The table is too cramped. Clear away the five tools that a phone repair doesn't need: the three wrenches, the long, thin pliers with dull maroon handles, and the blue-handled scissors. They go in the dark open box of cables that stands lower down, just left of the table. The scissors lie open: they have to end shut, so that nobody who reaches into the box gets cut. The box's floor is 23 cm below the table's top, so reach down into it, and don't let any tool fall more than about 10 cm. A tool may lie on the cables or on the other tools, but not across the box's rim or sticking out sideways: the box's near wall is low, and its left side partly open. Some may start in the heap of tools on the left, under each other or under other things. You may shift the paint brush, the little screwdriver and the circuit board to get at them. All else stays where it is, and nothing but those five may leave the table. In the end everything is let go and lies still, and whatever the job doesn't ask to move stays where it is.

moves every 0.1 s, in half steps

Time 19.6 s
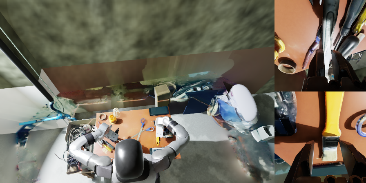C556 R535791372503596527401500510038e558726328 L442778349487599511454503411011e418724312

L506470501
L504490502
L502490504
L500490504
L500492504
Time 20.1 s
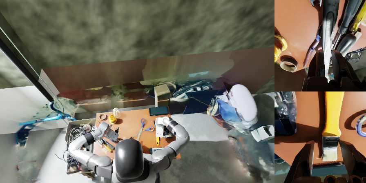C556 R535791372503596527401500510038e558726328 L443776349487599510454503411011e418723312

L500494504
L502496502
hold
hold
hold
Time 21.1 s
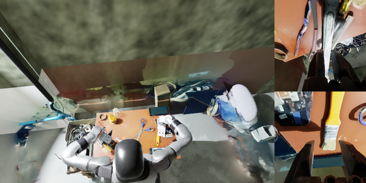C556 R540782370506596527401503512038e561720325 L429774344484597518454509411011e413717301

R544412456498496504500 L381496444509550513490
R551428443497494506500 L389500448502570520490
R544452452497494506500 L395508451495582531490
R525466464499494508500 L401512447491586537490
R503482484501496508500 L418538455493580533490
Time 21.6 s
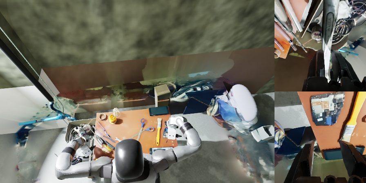C556 R552770360506597524401503511038e568709315 L407773336481592533415501448011e414706286

R498488496 L422560459497572530490
R488494505 L446604475497558516490
R490494505 L463632485501546508490
R492494505 L477652492498536500490
R492494505 L471650491498528502490
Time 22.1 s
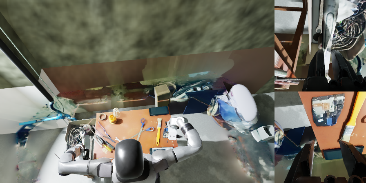C556 R552769360505597525401502511038e568708313 L402799335492591540401498485011e412719292

R492496505 L471640491496520504490
R494498503 L469628487495514508490e530626521
R496498502 L471612485495504514490e541616514
R498498502 L473600486496498518490
L471572491496494522490
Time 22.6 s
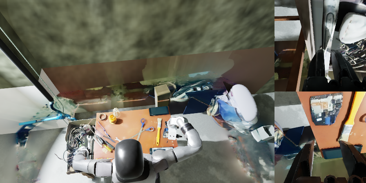C556 R551769360504597525401501511038e568708313 L404827336494591541400497491011e420745298

L475556484494494521490
L468528479493496517490
L472510480495498510490
L470496483495500510515
L485500485497502506515
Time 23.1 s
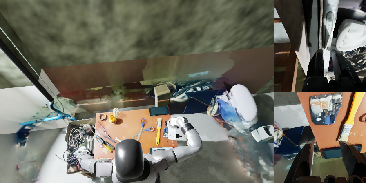C556 R551769360504597525401501510038e568708313 L401831336487591540401491487018e428753301

L489502485494504505512
L490504483494502505500
L492504483494502505500
L497504488
L499504492
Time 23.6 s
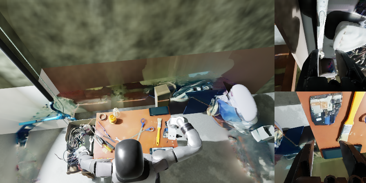C556 R551769360503597525401501510038e568708313 L400832334485591539401489488025e427753301

L498500496
hold
hold
hold
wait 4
L494470499500500498500
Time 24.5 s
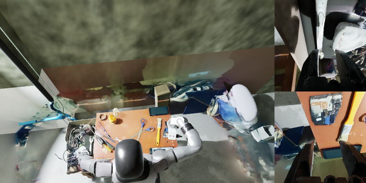C556 R551769360503597525401501510038e568708313 L399831334485591539401488489025e426750300

L490440499500500496500
L494398497497490492500
L518384500497480484500
L514362503493464489500
L522360502489454489500
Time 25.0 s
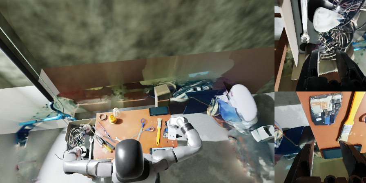C556 R551769360503597525401501510038e568708313 L392805332478592533404486475025e412727294

L534360501487448487500
L540360500487444485500
L571384512490450483508
L598406521494456480508
L634440538500466478511
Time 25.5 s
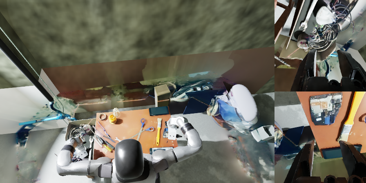C556 R551769360503597525401501510038e568708313 L402779333474595516420488441033e413711291

L647458551504472480507
L653476569507474483506
L646484579505474488500
L627500577503478492500e520592595
L609510571504482496500e538584593
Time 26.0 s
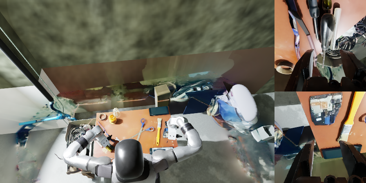C556 R551769360503597525401501510038e568708313 L433778346482598511429494429040e414722304

L573512556506486499500
L544506544508490501500
L522502524506496499500
L514494519506500497500
L509488515506502497500
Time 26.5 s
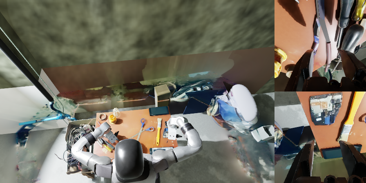C556 R551769360503597525401501510038e568708313 L440782351479597510434494425040e419730312

L511488513506502497500
L513488513506502497500
L513488513508502497500
L511488511506502497500
L507492507
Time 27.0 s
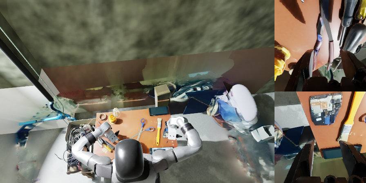C556 R551769360503597525401501510038e568708313 L441780352480597512434496425040e419730313

L502496504
hold
hold
hold
L502522498
L500544496
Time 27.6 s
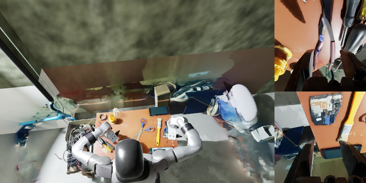C556 R551769360503597525401501510038e568708313 L442782353481597512433496426040e420731313

L498554496
L494550497
L496538498
L496532496e502500504
L496520496e500494504
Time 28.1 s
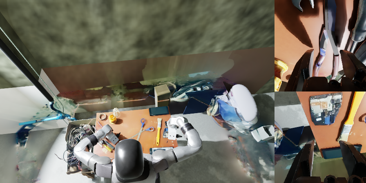C556 R551769360503597525401501510038e568708313 L442790353481597513433497426040e421734313

L493512495
L495508494
L495506494
L495506494
L495506494
L495506494
L495506494
L497504494
L497504494498500500460
